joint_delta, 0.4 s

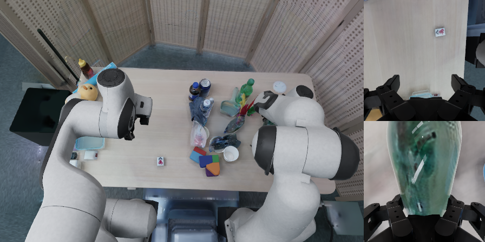R joints 25 23 -37 -135 29 150 -50, 487 -384 47, 0 1 -100, -52 -86 0, 60. L joints -1 -40 0 -153 1 112 44, 327 254 297, -3 1 -100, -100 -1 3, 85. Camera 39 54 1104, 37 2 -93, 8 -100 1

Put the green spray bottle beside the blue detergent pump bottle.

R499502501502501500499525
